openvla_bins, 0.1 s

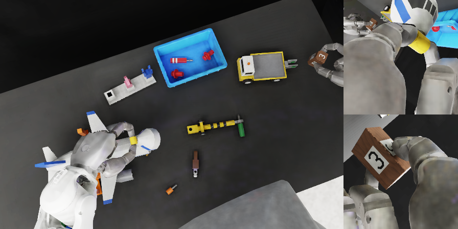R 434 -160 960, -70 -21 68, -49 83 -25, 28, tips -42 -81 195, -40 -118 196, -19 -80 96, 0 -82 92, 20 -87 81. L -96 68 818, 61 -2 79, -29 -94 20, 15, tips -39 89 192, -39 113 195, -17 78 100, 1 80 93, 21 83 84. Camera 998, 0 -20 -98

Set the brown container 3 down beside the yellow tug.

121 140 133 129 129 108 0 128 128 128 128 128 128 128 128 128 128 128 128 128 128 128 128 128 128 128 128 128 26 128 128 128 128 128 128 128 128 128 128 128 128 128 128 128
